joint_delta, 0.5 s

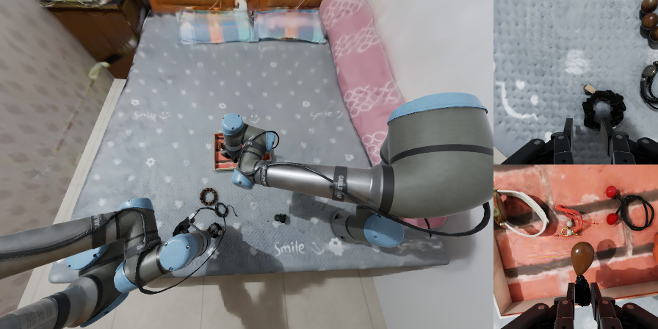R joints -22 -119 -92 -58 91 74, 364 26 69, 0 0 -100, -12 -99 0, 21. L joints -159 -83 -140 -47 88 -116, -6 157 61, 0 -1 -100, 74 -68 1, 35. Camera 72 -3 766, 35 -4 -94, -5 -100 2

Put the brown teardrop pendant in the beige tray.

R500478483538500500479 L503446477576500528501
